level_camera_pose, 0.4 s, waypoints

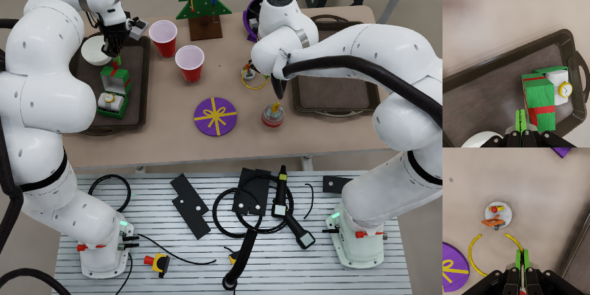R 140 1032 691, 1 100 1, 96 -1 28, 6. L -355 989 715, -8 94 -34, -22 -35 -91, 0. Camera 1105, -1 93 38, 100 1 0
R535758423501600501596499528006 L411747429492594466478465409000

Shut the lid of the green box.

R535758423501600501596499528000 L408741414497599490477490403000
